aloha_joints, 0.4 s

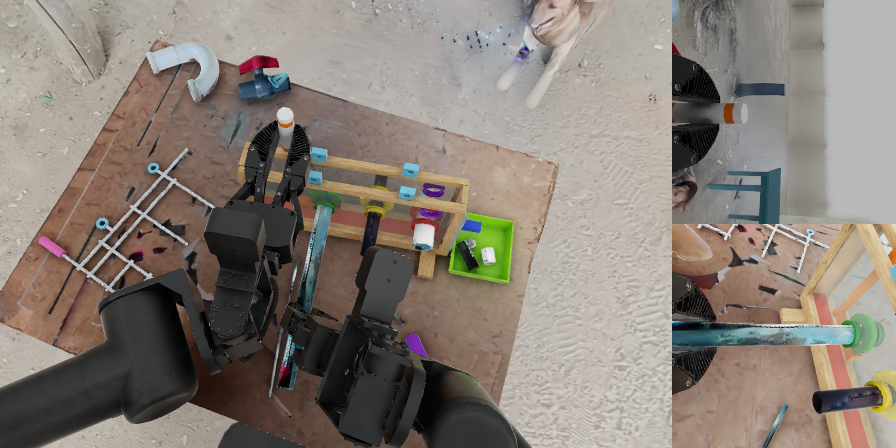R joints -20 -23 57 -119 -99 28 -67, 305 114 104, 33 48 -81, 17 -88 -45, 22. L joints 7 37 -33 -129 23 8 58, 469 199 259, 98 20 -3, 20 -98 -1, 18. Camera 151 5 845, 37 15 -92, 37 -93 0
[0.120, 0.651, -0.578, -2.252, 0.409, 0.133, 1.005, 0.17, -0.356, -0.400, 1.002, -2.073, -1.733, 0.493, -1.174, 0.21]

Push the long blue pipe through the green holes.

[0.120, 0.651, -0.578, -2.252, 0.409, 0.133, 1.005, 0.00, -0.378, -0.389, 0.992, -2.046, -1.748, 0.503, -1.164, 0.00]
